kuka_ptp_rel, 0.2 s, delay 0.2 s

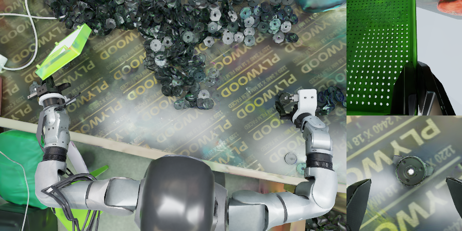R joints -28 -70 21 20 62 34 20, 311 -337 55, 61 9 -79, 14 -99 -1, 80. L joints 13 82 5 9 81 18 -11, 299 464 189, 86 49 -17, -51 85 -15, 3. Camera 144 13 851, 10 6 -99, 12 -99 -5

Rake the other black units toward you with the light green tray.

R: GRIP(81.0)
L: PTP_REL {A1 0.10, A2 -3.15, A3 -2.10, A4 4.51, A5 3.62, A6 2.80, A7 2.85}
L: GRIP(0.0)
